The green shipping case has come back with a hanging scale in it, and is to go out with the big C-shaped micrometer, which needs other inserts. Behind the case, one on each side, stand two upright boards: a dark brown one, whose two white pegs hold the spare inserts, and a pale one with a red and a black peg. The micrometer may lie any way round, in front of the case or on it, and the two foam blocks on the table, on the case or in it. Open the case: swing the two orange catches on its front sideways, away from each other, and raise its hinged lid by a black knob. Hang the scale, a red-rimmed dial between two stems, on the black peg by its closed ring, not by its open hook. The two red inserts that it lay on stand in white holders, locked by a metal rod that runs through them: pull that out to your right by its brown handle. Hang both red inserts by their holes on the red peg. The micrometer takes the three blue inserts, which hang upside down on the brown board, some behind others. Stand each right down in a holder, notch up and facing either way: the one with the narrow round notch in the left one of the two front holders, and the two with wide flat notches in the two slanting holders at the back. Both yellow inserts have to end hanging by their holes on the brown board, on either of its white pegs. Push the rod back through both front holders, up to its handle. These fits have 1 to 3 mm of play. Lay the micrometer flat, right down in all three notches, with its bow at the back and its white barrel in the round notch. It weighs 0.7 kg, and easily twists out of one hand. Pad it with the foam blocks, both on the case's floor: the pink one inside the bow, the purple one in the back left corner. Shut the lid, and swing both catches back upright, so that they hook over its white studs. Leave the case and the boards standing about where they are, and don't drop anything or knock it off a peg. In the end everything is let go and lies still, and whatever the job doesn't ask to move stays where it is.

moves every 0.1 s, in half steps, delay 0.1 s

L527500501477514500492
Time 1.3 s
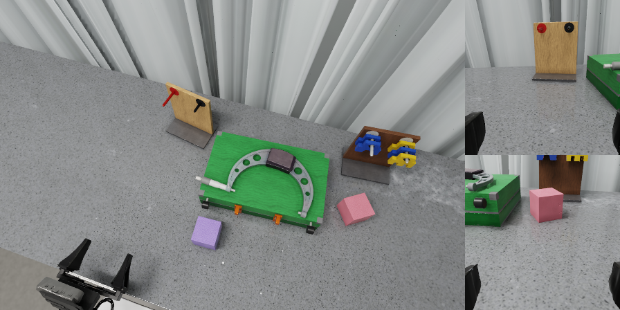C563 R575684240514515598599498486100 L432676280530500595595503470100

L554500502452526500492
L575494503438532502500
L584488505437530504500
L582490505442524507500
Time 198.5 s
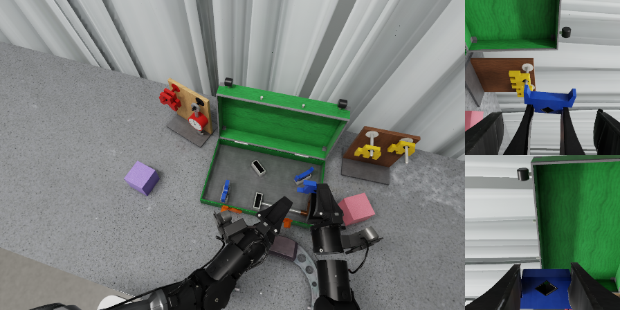C563 R549652308499496600497600504036 L529651297567501574501400501071

R496506501 L519508516512500505500
L513510511512500505500
L513510509512500507500
L513510509512502507500
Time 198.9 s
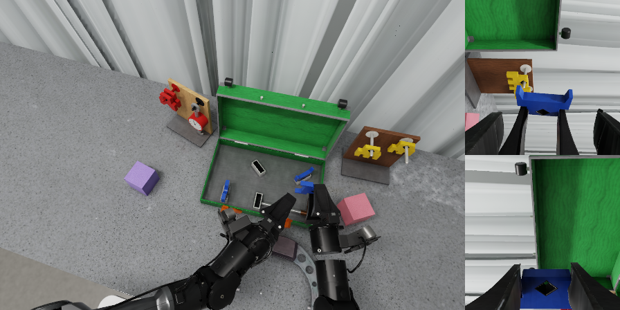C563 R548653308497497600499600503036 L531651298567501575500400501071

L512508507512502507500
L508506506512500505500
L505498503509500502500
L502496501
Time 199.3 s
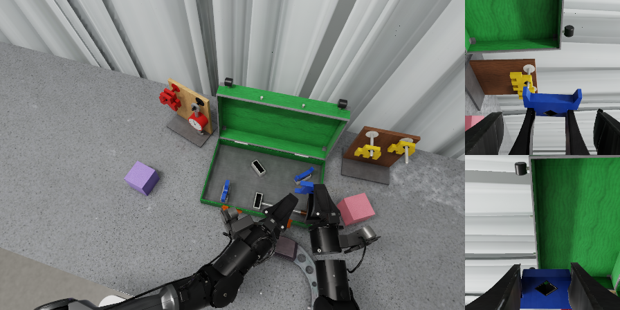C563 R548653308497497600499600503036 L532653299567500574502400498071

L501496502
hold
hold
hold
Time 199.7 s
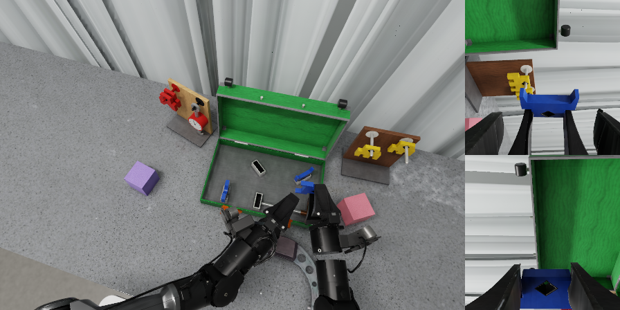C563 R548653308497497600499600503036 L532652299567499574502400496071

hold
L511498510
L520496522501502502500
L529496530
L533500531500504506500
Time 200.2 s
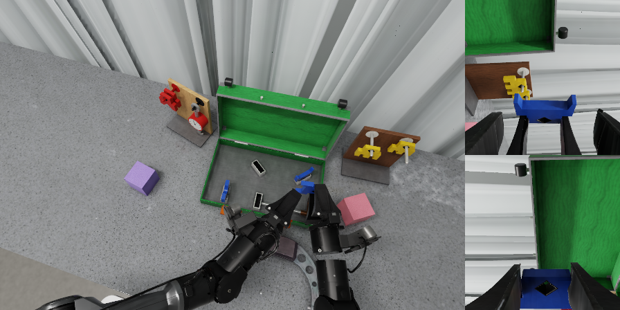C563 R548653308497497600499600503036 L534651302566497575501400495071

L531504525500506506500
L528504521500506508500
L523502515500506506500
L517500508499504504500
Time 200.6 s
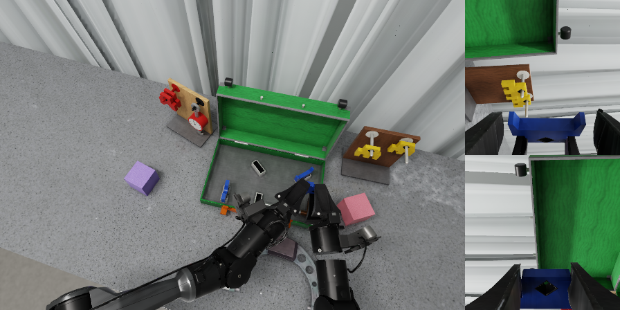C563 R548653308497497600499600503036 L538651307567498574503400495071

L511498501
L506498498
L501498496
L501498496
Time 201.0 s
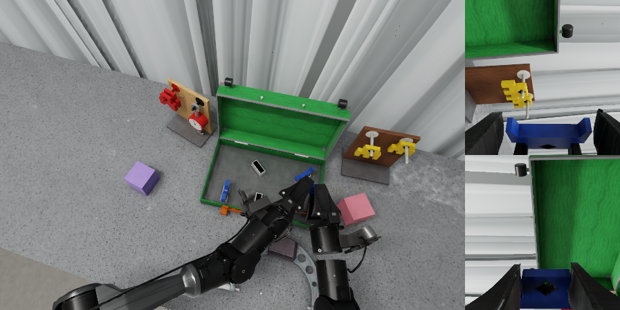C563 R548653308497497600499600503036 L541652308568498574504400495071

L501498496
L499498496
L499498496
L499496496
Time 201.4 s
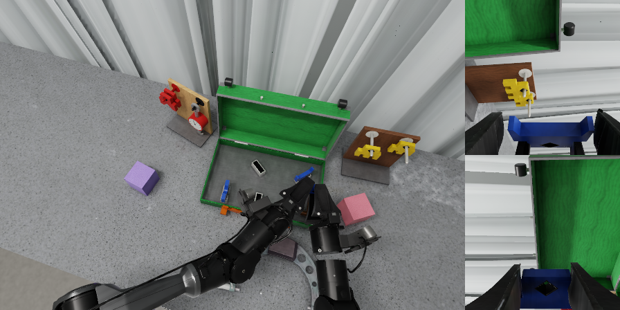C563 R548653308497497600499600503036 L541652308568499573505400495071

L498494499
L498494499
L498494499
L498494499
L498494499
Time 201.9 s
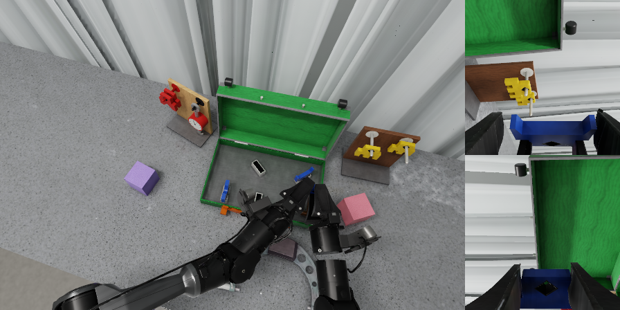C563 R548653308497497600499600503036 L541652308569500573505400495071

hold
hold
hold
hold
